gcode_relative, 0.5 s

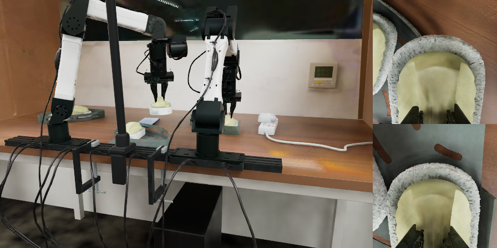R 413 -237 58, 16 1 -99, 10 -100 0, 11. L 213 -22 146, 16 4 -99, 40 -92 3, 12. Camera -749 -422 288, 93 29 -22, 30 -95 0

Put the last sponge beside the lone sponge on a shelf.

T1 G91 G1 X-0.5 Y0.3 Z2.3 A0.1 B0.0 C-0.2 S4.3
T2 G91 G1 X-38.9 Y-2.2 Z-19.5 A0.5 B-0.4 C1.5 S0.0
